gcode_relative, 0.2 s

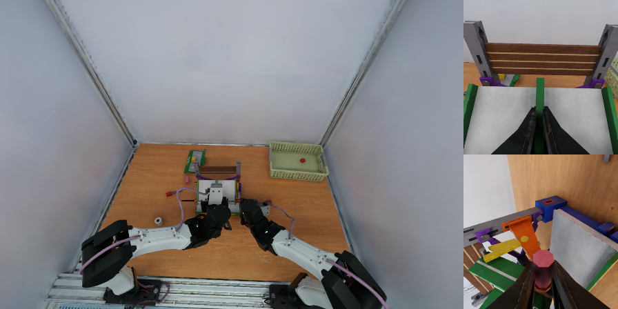R 317 -99 129, 80 28 -53, -55 -2 -83, 16. L 337 12 188, 98 3 -21, 3 -100 0, 7. Camera -51 -64 895, 63 2 -77, 3 -100 0

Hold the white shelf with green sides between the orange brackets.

T1 G91 G1 X0.6 Y0.8 Z1.0 A-0.6 B-0.4 C0.1 S0.0
T2 G91 G1 X0.0 Y0.0 Z0.0 A0.0 B0.0 C0.0 S0.0
